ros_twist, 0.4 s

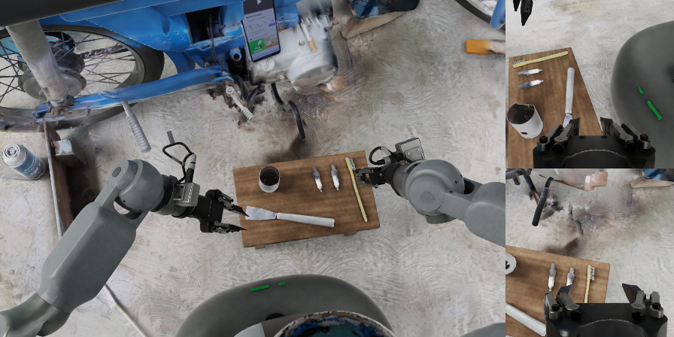R 416 -262 317, 42 9 -90, 20 -98 0, 74. L 334 43 298, -19 -64 -74, -96 28 0, 30. Camera 116 55 1483, 27 -4 -96, -14 -99 0

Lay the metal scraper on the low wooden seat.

finished: true
